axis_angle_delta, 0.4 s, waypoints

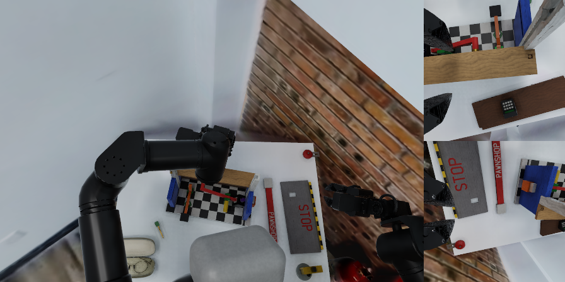R 351 -353 228, 40 30 -86, 91 -14 38, 20. L 451 23 183, 0 3 -100, 96 -27 -1, 67. Camera 75 47 1248, 41 -1 -91, 1 -100 2

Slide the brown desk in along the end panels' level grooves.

right position: 0.0 0.0 0.0; rotation: -0.54 0.51 0.67 0.1; gripper: 2.0
left position: 3.8 2.6 -0.2; rotation: 0.14 -0.13 -0.98 21.1; gripper: 5.1
